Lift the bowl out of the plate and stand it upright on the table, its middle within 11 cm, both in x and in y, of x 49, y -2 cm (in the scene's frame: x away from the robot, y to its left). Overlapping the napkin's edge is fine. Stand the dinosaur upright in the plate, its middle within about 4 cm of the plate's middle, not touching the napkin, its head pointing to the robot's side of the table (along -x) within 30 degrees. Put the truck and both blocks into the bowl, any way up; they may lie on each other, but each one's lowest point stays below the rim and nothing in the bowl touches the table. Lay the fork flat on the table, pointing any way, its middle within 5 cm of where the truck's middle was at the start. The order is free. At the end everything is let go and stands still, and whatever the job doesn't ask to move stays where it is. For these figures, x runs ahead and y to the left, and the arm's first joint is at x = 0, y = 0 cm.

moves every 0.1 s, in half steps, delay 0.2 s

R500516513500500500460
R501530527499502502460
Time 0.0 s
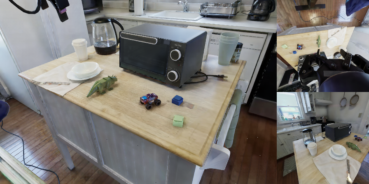C534 R440523387495592538424472558088e358454277

R503552546500506504460
R506566564500510509460
R506570569499512511465
R507572571499512513476
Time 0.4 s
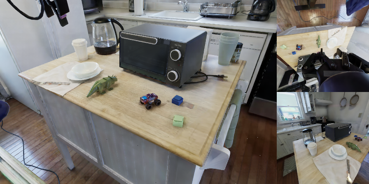C534 R440528389495592538425471559059e360452279

R508574574498514514486
R509576575500516515500
R511556558499512511500
R513554557499512511500
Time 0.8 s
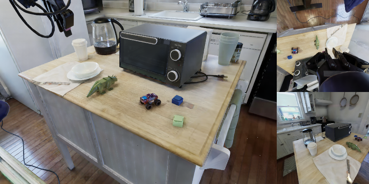C534 R439538398491592538429467563030e368446287

R515554562499514511500
R515560573500516513500
R514548560499512511500
R516556560498512510500
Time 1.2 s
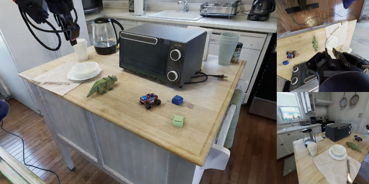C534 R439547406488592538435464567030e376441297

R517560563498512510500
R516568571499514511500
R516554556499508506500
R518560557497508505500
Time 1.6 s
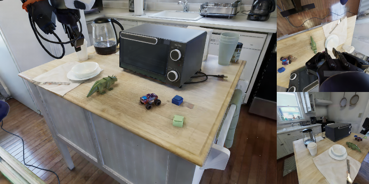C534 R439556413485591538442460571030e384439308

R516566560498510508500
R515572567498510510500
R517560554497508505500
R517560550498506504500
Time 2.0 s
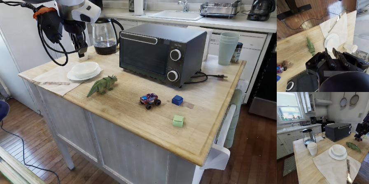C534 R438564420481590538448458574030e389438321

R516556547499506502500
R513552543501506503500
R512546541499506502500
R512538536
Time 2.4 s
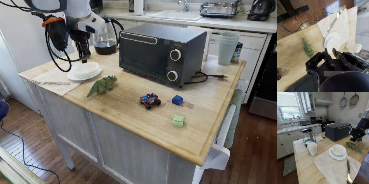C534 R438573426479590538453457577030e393440334

R510532531
R509526528
R508522526503502499500
R507520523
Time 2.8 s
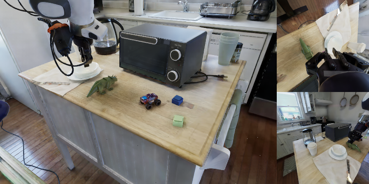C534 R438579429478590537456457579030e394442342

R505520522
R505520522
R506516520
R508510517
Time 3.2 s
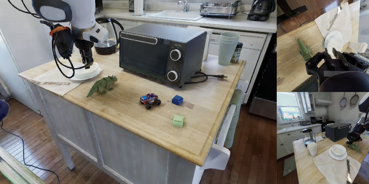C534 R438582431477590537457456579030e394443346

R509506515
R509502513
R508500512
R508500512
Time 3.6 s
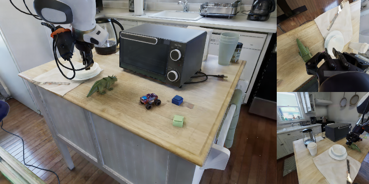C534 R438583432477590537457457579030e395443348

R508500512
R508500512
R508502512
R506502511
R505502509
R506502507
R506500507
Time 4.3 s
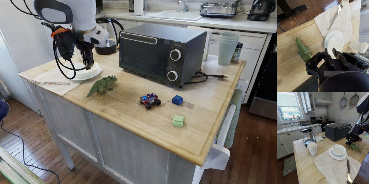C534 R438583432477590537457456579030e395444348

R506500507
R506500507
R506502507
R506502507
R504502506
R502502505
R502500505
R503500503
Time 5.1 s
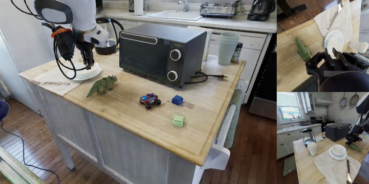C534 R438583433478590538456456579030e395444348

hold
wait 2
R498516508
R495534515
R491548520
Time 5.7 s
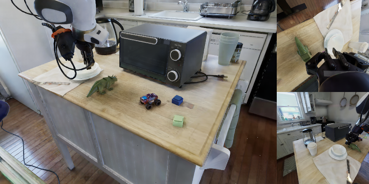C534 R439583433478590538456456579030e395444349

R492554523
R495550520
R498542519
R500532515
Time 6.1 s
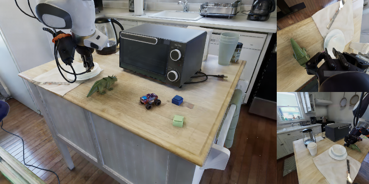C534 R437589436478590538456456578030e395446354

R500524513
R501518512
R503510508
R503510508
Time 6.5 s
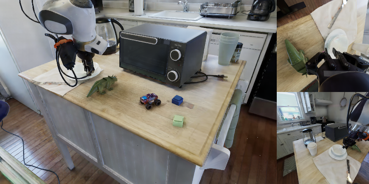C534 R436594438478590538456456579030e396449360

R501512507
R501512507
R502510505
R505504504
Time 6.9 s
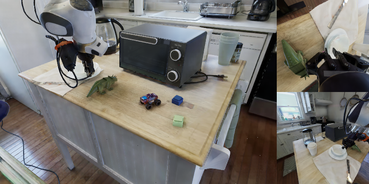C534 R435596439478590538456456579030e396450362

R505500503
R505498503
R504496500
R504498500
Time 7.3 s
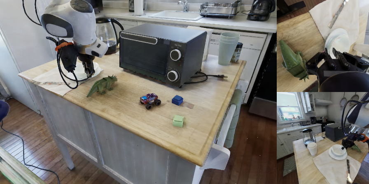C534 R435597439478590538456457579030e396451363

R504498500
R504498500
R504498500
R504498500
R504498500
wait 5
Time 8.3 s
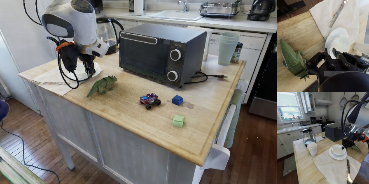C534 R436597439479590538456456579030e397451363

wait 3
R498498499500500500470
R498498499500500500470
R498498499500500500472
R498498499500500500483
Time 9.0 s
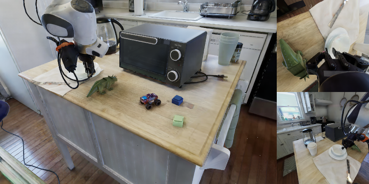C534 R436597439479590538456456579022e397451363

R498498499500500500493
hold
hold
hold
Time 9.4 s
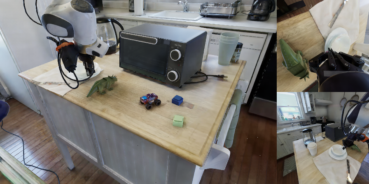C534 R436597439479590538456456579003e397451362

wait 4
R498484499
R498470499
R498444486
R496422470
R493426439
R488436413
R483452399
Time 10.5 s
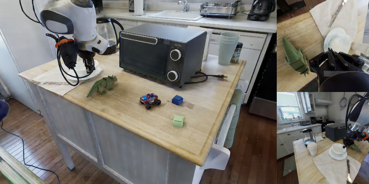C534 R437593438479590538455457578003e396449359

R482466392
R482476390
R484482396
R486490397
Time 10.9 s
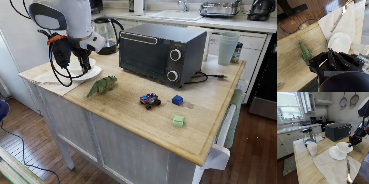C534 R436587426479590538456457579003e395443347

R487496399
R489498418
R493508430
R495514445
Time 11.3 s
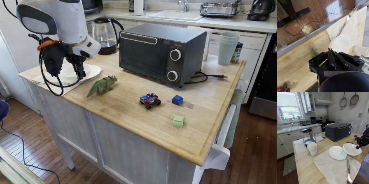C534 R434588412479590537457457580003e394441339

R496518456
R498522471
R499524482
R503526488
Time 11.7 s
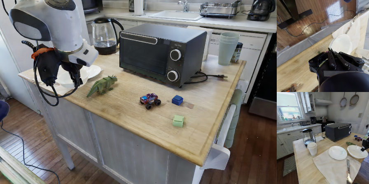C534 R433591403479590537456457579003e394440336

R506526492
R507524494
R509522500
R512520503
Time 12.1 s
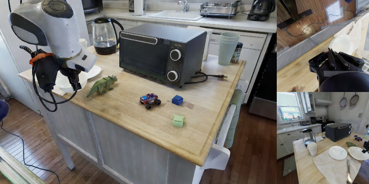C534 R432594401478590538456456578003e395441338

R512522508
R511518510
R509514509
R507508510
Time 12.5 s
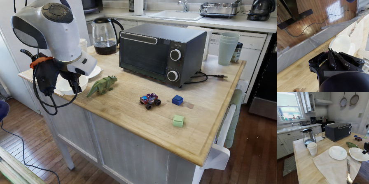C534 R432597400479590538456457579003e396441341

R507506510
R506502511
R506502511
R506502511
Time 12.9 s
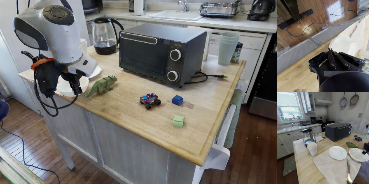C534 R433598400479590537456457579003e396442342

R506502511502500501526
R507502510502500501526
R505502509502500501525
R505504509502500501515
R504504506502500501505
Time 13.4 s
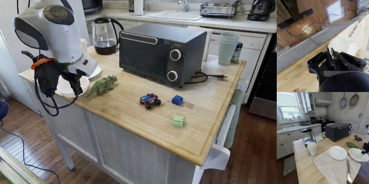C534 R433598400479590538456457579019e396442342

R504504506
R504504506
R504504506
R504504506
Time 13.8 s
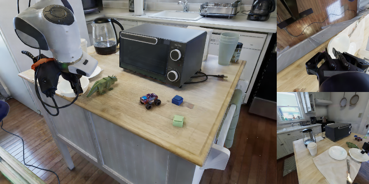C534 R433597400479590538456457579029e396442342

R502506505
R501506503
R499506502
R497504501
R497504501
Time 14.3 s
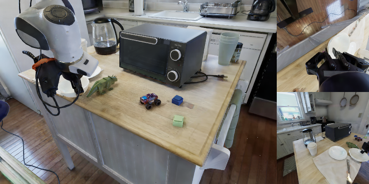C534 R434598401480590538456457578029e396442343

R497502501
R497502501
hold
hold
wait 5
